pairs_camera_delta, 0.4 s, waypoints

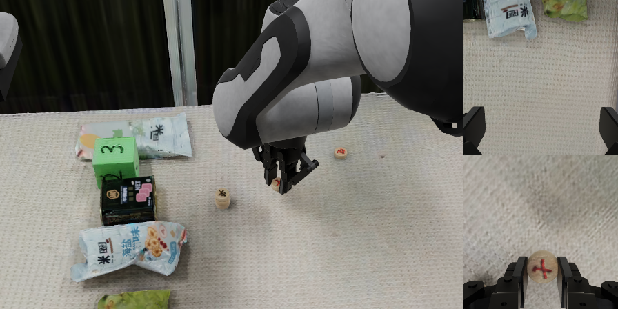R 78 41 966, -1 70 72, 73 50 -47, 22. L -294 10 671, 1 68 73, 6 73 -68, 85. Camera 800, 0 -70 -72

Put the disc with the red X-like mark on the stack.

R: position x=-57 y=-1 z=+7 rotation rx=-0.1 ry=+0.3 rz=-0.2 grip=-22
